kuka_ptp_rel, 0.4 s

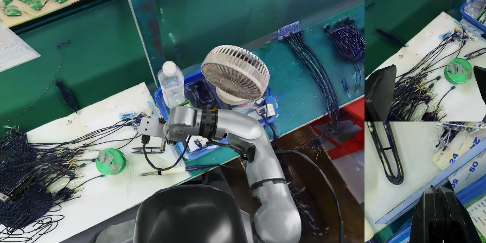R joints -82 -12 66 12 80 78 -14, 239 52 37, 10 21 -97, 96 -27 4, 3. L joints 54 68 92 -6 -44 46 -80, 159 354 255, 70 -37 -61, -45 -90 3, 80. Camera 109 14 720, 24 -2 -97, -8 -100 0

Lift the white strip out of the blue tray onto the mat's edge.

R: PTP_REL {A1 21.03, A2 -6.05, A3 -10.95, A4 -14.01, A5 17.52, A6 -14.23, A7 -30.43}
R: GRIP(22.4)
